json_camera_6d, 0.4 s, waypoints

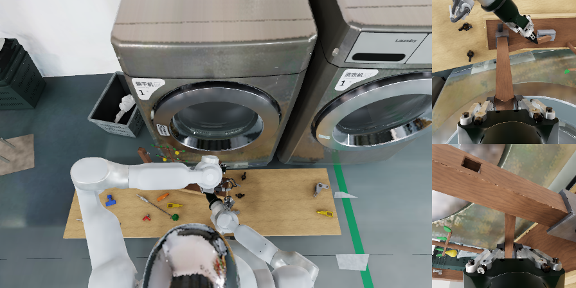R -87 185 1345, -48 -57 67, 46 49 74, 14. L 9 93 1138, 13 -2 99, -98 -16 12, 30. Camera 1491, -2 -47 -88
{"right": {"position": [-0.087, 0.185, 1.345], "rotation": [0.752, -0.659, -0.030, 0.457, 0.488, 0.744], "gripper": 0.014}, "left": {"position": [0.009, 0.093, 1.138], "rotation": [-0.153, 0.987, 0.044, -0.980, -0.157, 0.122], "gripper": 0.030}}

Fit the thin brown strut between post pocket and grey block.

{"right": {"position": [-0.082, 0.182, 1.346], "rotation": [0.746, -0.664, -0.045, 0.473, 0.481, 0.738], "gripper": 0.000}, "left": {"position": [0.009, 0.093, 1.140], "rotation": [-0.153, 0.987, 0.042, -0.981, -0.157, 0.116], "gripper": 0.000}}
